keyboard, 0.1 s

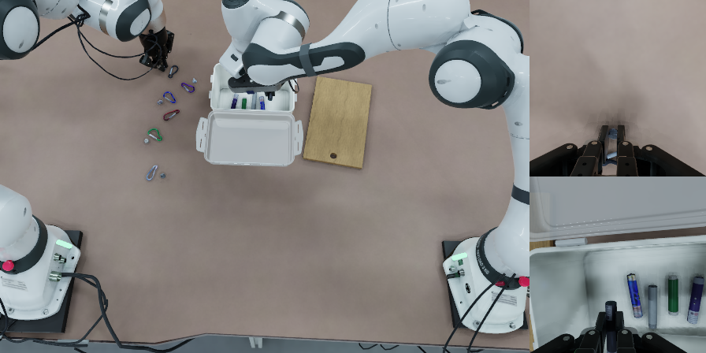R 20 1046 720, 19 98 1, -98 19 9, 13. L -292 1107 849, 0 100 -1, 52 1 86, 13. Camera 1123, 1 91 41, 100 -1 0

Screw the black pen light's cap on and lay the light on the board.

R> r6 w2 e3 j2 x13 L> d3 r11 s1 l1 x13
